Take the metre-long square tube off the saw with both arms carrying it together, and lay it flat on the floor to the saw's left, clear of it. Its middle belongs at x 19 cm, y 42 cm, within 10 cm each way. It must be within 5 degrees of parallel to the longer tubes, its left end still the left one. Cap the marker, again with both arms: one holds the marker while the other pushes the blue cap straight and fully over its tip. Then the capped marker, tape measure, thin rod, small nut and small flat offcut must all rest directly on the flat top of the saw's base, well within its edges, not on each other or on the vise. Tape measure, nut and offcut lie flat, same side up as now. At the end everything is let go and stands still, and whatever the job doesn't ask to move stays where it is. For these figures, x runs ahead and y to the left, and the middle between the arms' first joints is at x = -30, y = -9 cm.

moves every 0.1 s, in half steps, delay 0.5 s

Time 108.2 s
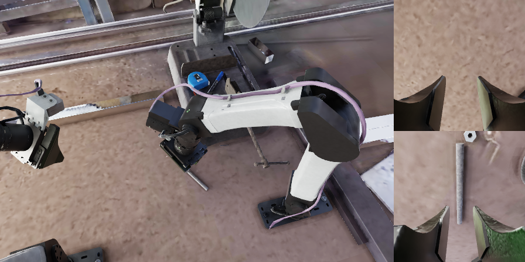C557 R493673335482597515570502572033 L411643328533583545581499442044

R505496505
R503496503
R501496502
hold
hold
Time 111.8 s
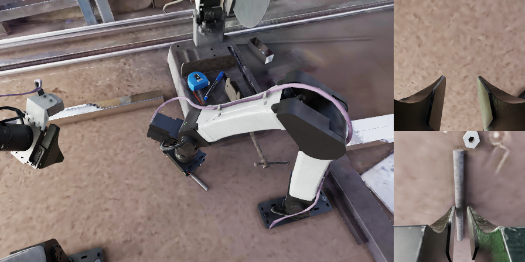C557 R493682334484597517571499570010 L411643328533583545581499442044

R496496499499498502491
R494480498
R492466500501498504491
R491438502
R489412501
R489390501
R494378500
R507396496498498499491
R519418491497498495491
R522444489496498493491
R521456491
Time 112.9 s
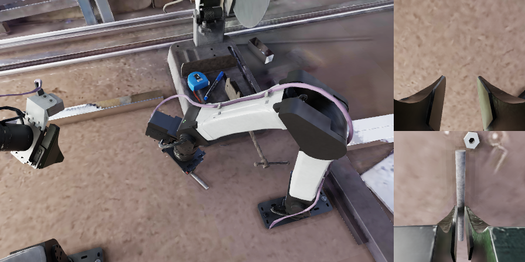C557 R491677335483597518571500570010 L411643328533583545581499442044

R512456495
R503456497
R501456498
R499456498
R501462498
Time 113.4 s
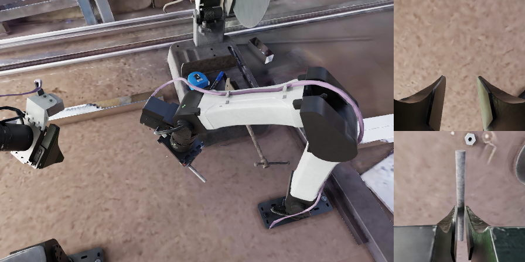C557 R492668335484597517571499571010 L411643328533583545581499442044

R503476497
R505492495
R505502497
hold
hold
